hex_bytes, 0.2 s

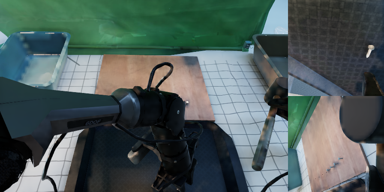R 360 407 343, -50 53 69, 49 83 -28, 19. L 101 477 170, 29 93 -23, 64 -1 77, 16. Camera 531, 2 74 67, 100 -3 0

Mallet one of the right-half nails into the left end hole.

8017FD7FE8087F97F9FFF83F80185A81380282BD85
